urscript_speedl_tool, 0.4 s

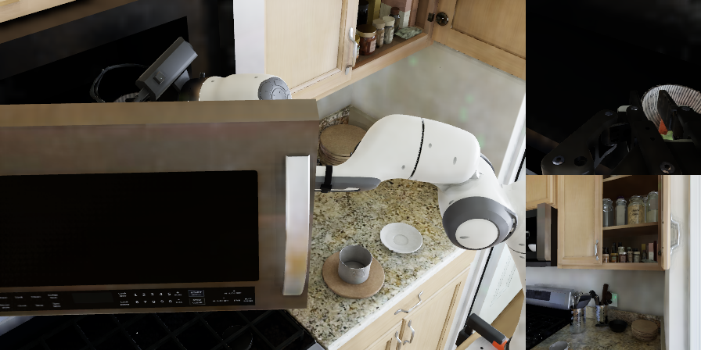R -260 647 968, -82 35 45, 45 -10 89, 24. Camera 1353, 0 65 76, 100 0 0

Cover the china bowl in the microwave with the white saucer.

speedl(in_tool([-0.087, 0.098, -0.227, -0.23, 0.00, 0.60]), a=5)
rq_move(188)
